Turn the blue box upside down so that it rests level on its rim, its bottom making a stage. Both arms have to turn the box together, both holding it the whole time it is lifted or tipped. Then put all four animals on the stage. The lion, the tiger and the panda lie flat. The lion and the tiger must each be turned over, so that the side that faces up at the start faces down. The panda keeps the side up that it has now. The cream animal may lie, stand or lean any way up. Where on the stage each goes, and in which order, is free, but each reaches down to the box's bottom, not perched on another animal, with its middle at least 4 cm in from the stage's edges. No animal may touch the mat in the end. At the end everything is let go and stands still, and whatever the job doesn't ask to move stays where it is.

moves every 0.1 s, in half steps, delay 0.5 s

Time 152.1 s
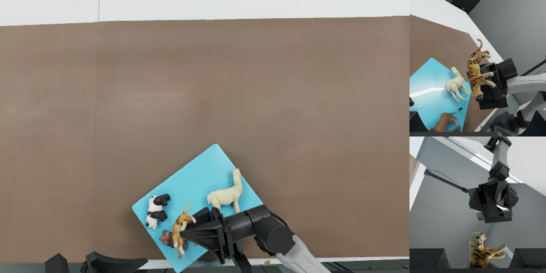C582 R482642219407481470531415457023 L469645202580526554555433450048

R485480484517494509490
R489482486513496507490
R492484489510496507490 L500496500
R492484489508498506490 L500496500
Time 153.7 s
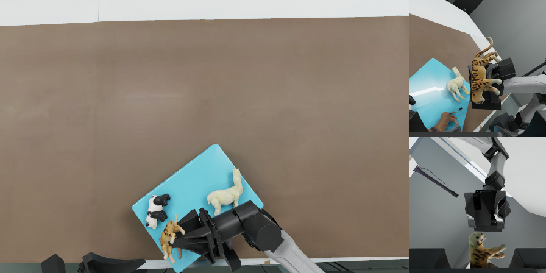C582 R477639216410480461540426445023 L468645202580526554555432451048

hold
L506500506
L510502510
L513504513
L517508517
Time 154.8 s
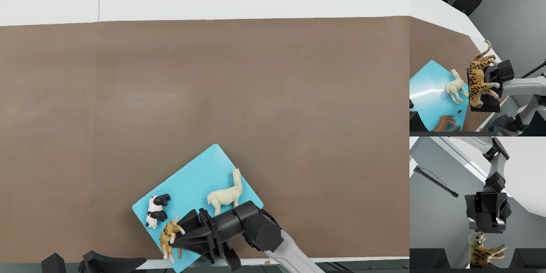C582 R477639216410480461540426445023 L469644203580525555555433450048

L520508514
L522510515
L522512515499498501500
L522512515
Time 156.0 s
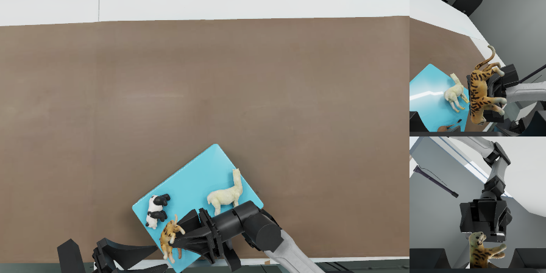C582 R477639216410480461540426445023 L474645208580525555555433450048

L522510512
L520510509
L514510506
L513508504
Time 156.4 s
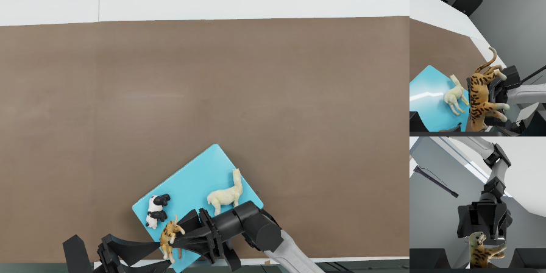C582 R477639216410480461540426445023 L476646210580525555555433450048

L513508504
L513508504
L511508503
L508510503
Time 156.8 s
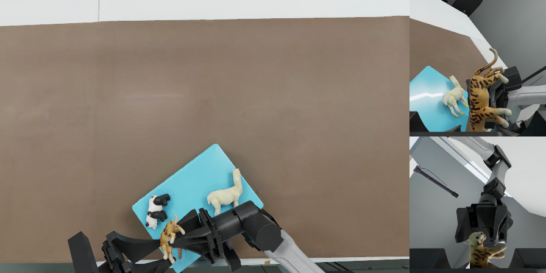C582 R477639216410480461540426445023 L478646211580525555555433450048

L504506501499498501460
L501504501499498501460
L501502501500498500467
L499502501500500500480
L499502501500500500480
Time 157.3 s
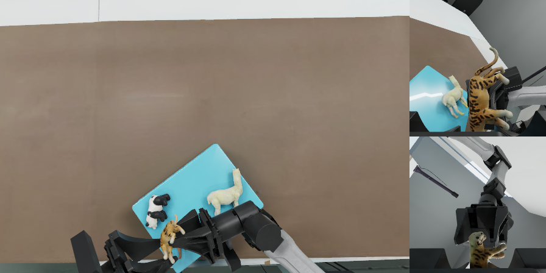C582 R477639216410480461540426445023 L479647212580525555555433451048

L499502501500500500480
hold
hold
hold
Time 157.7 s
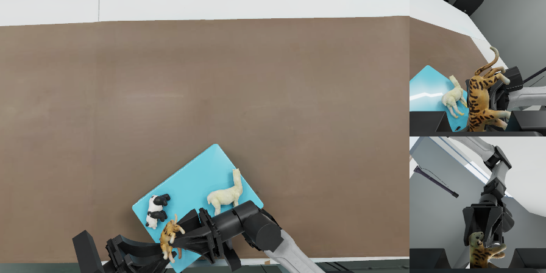C582 R477639216410480461540426446023 L479647212579525555556433451020

hold
R500500500500500500520
R500500500500500500520
R500500500500500500519
L499504499
L500504497
L500504497
L499504499
hold
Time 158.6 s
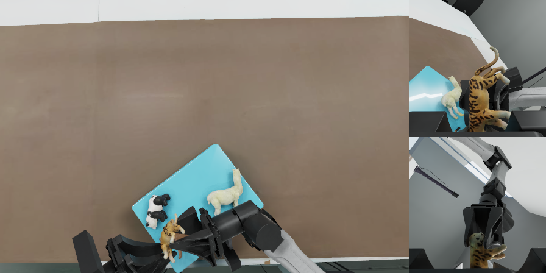C582 R477639216410480461540426446043 L479647212579525556556433451020

R513504502
R527506505
R541512511
R553526521496500496500
R572532528494500491500
R582534530494500491500
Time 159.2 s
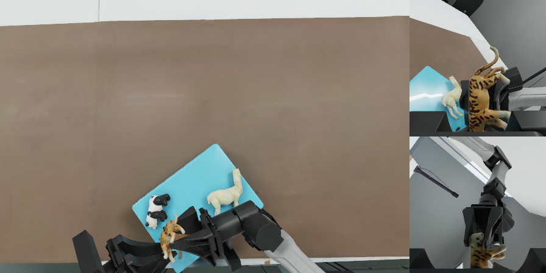C582 R477639216410480461540426445042 L479647212579525556556433451020

R559524515494498491500
R544514505493498493500 L503524509495494515490
R537508498494500494500 L505546520490490530490
R540506495487502493500 L512560536489486535490
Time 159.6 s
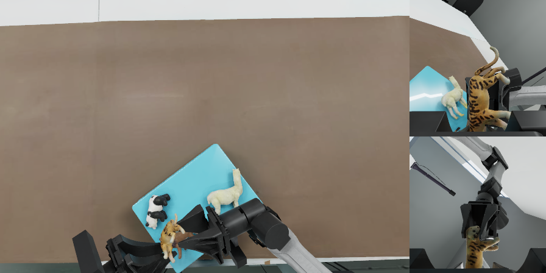C582 R483639218410478461542429443042 L479647212579525556556433451020

R551500501482508490500 L518548547497486534490
R545488498486506494500 L513520537502490523490
R548484498479510493500 L513522540504490524490
R552492500469512488500 L515530541502488528490
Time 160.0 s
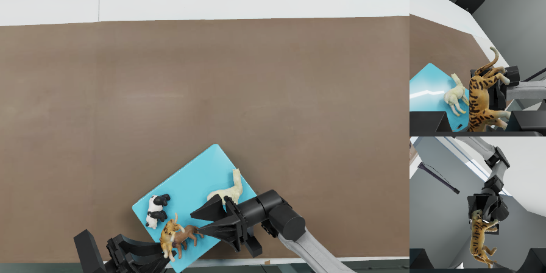C582 R491643222410480463540427444042 L479651212577532555559434455020

R545494501475512491500 L516520534502492523490
R551490504473514492500 L512530533501490527490
R558498505465518489500 L512532536498488530490
R568502504458520488500 L516536537498488535490
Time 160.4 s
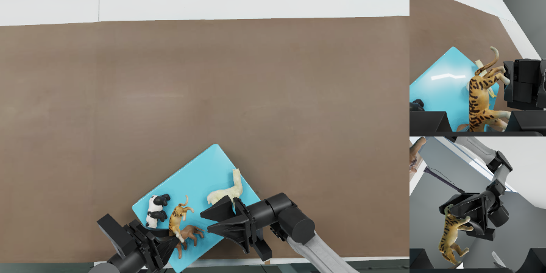C582 R496645222408482466535421449042 L480664216566551556574443465020

R573496504459522489500 L515542536495486538490
R572496503458524491500 L512536530498486538490
R572502503456524489500 L512528530499486537490
R571504504456526489500 L511520526498484535490
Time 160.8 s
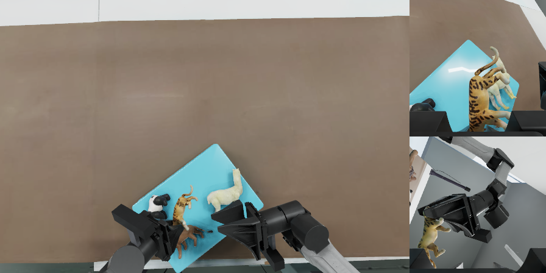C582 R502646222405484473527412460042 L480673220554563556584454471020

R572506503458526491500 L512518524498484535490
R572506503459526492532 L512512521497484534490
R572510503459528492532 L512510519498484532490
R572514503456528492519 L515502519504488518490
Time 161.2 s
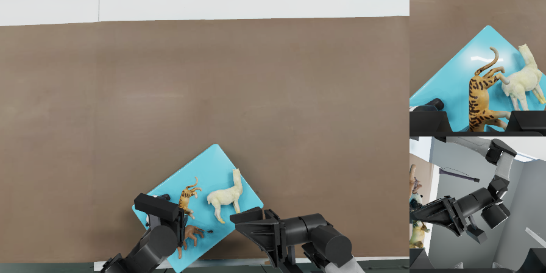C582 R512646222402487485516404478042 L481683223533579552594473480020

R571514501458528494500 L517498517508492506490
R571514501458530494500 L511492512507496502490
R571518501458530494500 L511492509506498500490
R574520501458532494500 L513494507
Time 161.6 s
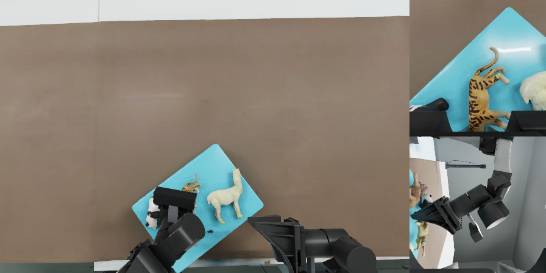C582 R522646222400493499507400500066 L480689224510588547599496487020

R572520503459532495500 L514494506
R571516504460532496500 L513494504
R571510504462534495500 L513494504
R569502505463534497500 L511494503
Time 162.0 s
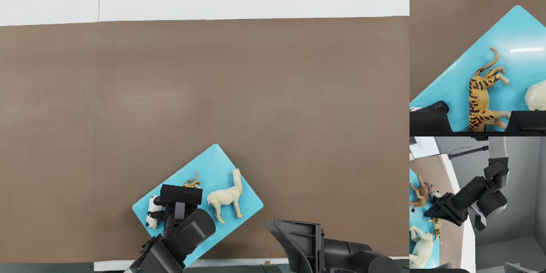C582 R532647222401500513502403523075 L480690225503588547600502491020

R568486507469536499500 L508496503
R568482507472536499500 L504498501500500500521
R566486505469536499500 L500500500500500500521
R564490508469536499500 L499500499500500500520
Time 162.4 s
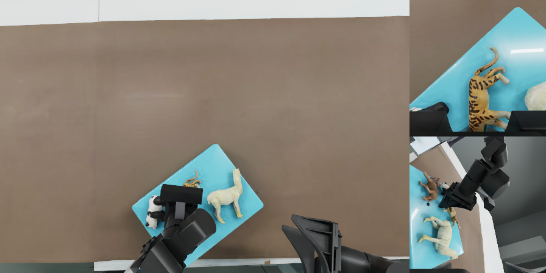C582 R542652222404512526502411546075 L480690226503588548600502491020

R561490508469536499500
R558490505469536499500 L504488496
R555490505469534499500 L511472495501502499500
R548492507472532499500 L511446492
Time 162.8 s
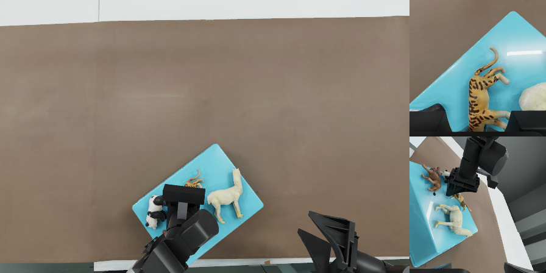C582 R552654222410523537507424564075 L482689226503587549600501491031

R541496508473528498500 L506428486
R535502508476524498500 L502428487
R535504508473526498500 L492434494
R537502506469528497500 L482442498
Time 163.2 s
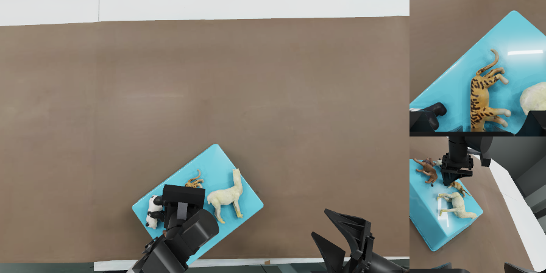C582 R561655222417533545517439577075 L482688226503587549600502491041

R534500506469528497500 L460454499500498500533
R531498509475524497500 L450460503501500499533
R527500508480522497500 L445460500503500497520
R521502507486518497500 L445458500
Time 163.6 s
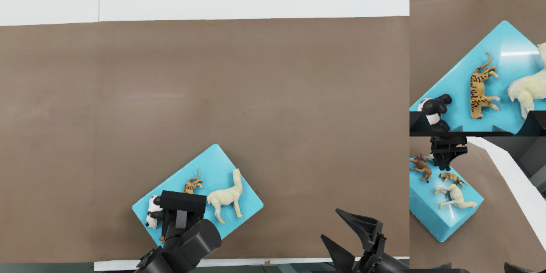C582 R566655223423542549526451583075 L482677224503587549599502490041

R515500505493514498500 L451462498
R514500503496510499500 L456472495
R511500500497508500500 L459482495
R510500502499506499500 L463482497
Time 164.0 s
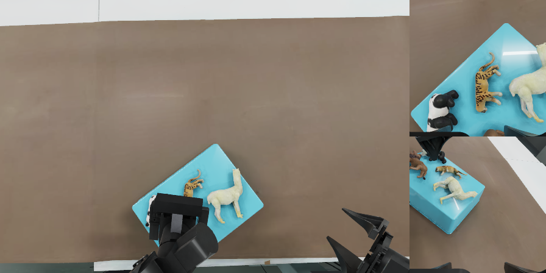C582 R569655223429552548534465587075 L479673223502587549600503491075

R510500502 L466482497
R510500502 L469480497500502494500
R506498500 L470480495500504494500
L473482495500504494500
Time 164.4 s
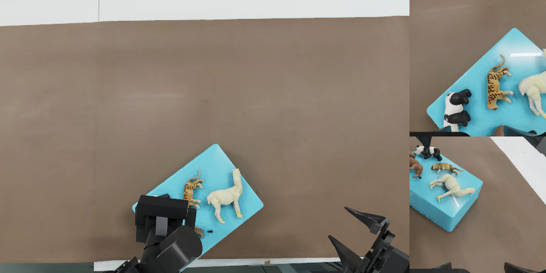C582 R570655223431554549537468587075 L473668223502587550600503491074

L479484495499504496500
L483486494497502494500
L486488494497502494500
L487488496499502496500
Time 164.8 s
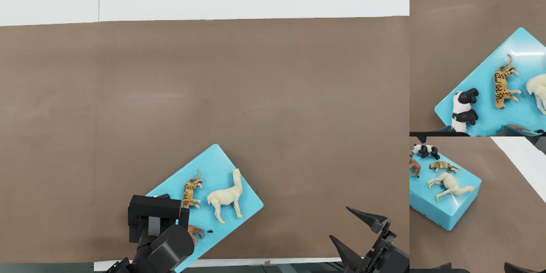C582 R572656224433555550539469587075 L470668223501587550600504492074

L486488494
L487488496
L487490496
L492492497
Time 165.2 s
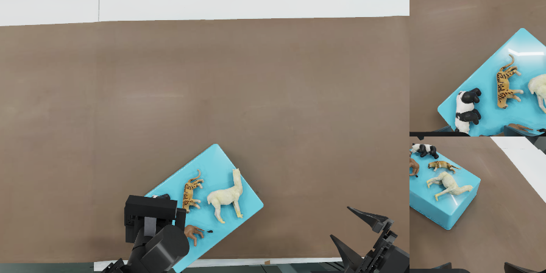C582 R572656224433555550540469586075 L468667223502586550600503491074

L497498497
hold
L500504500
hold
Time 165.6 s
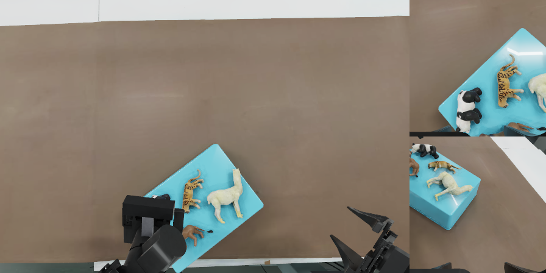C582 R572656224433555550540469586075 L467666223503587550600502491074

hold
hold
hold
hold
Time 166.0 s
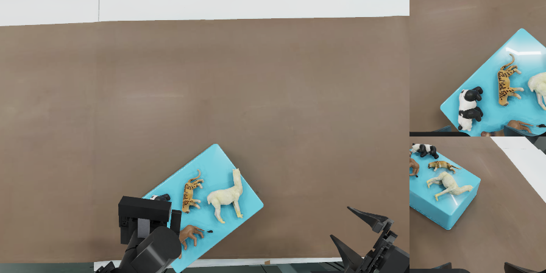C582 R572656224433555550540469586075 L467665222504587550600501490074

hold
hold
hold
hold
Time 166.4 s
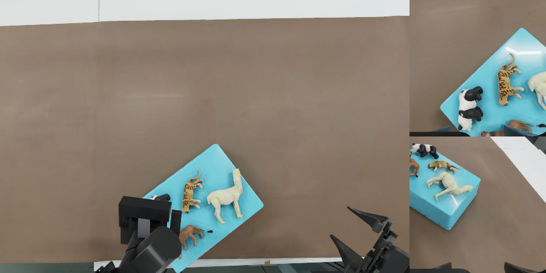C582 R572656224433555550540469586075 L467665222504587550600501490074

hold
hold
hold
hold
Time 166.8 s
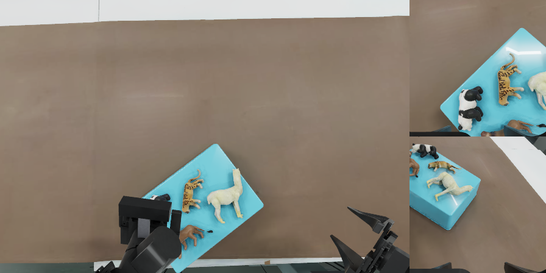C582 R572655224433555551540469586075 L467665222504587550600501490074

done
